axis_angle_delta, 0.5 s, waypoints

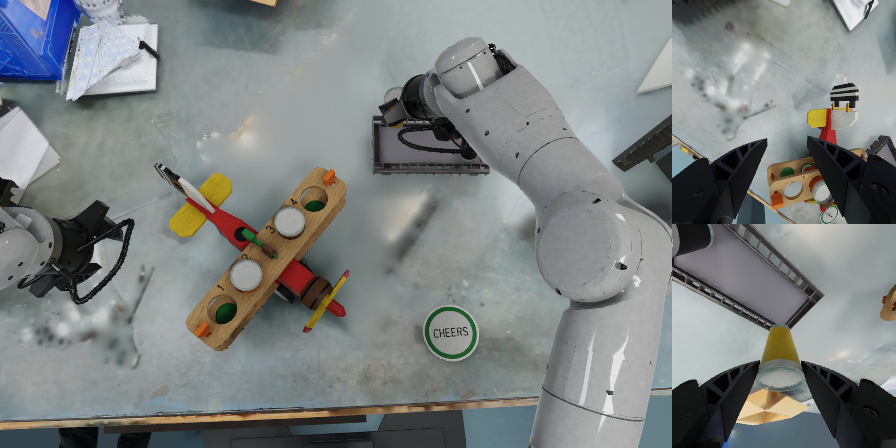R 661 -133 173, 42 27 -87, -53 85 0, 52. L 380 339 237, 24 -11 -96, 74 -62 26, 59. Camera 120 6 1026, 34 -2 -94, -5 -100 0

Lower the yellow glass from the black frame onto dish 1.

right position: -8.4 15.3 8.4; rotation: 0.18 0.04 0.98 24.4; gripper: 1.1
left position: 0.0 0.0 0.0; rotation: 0.95 0.23 0.20 0.1; gripper: 6.0
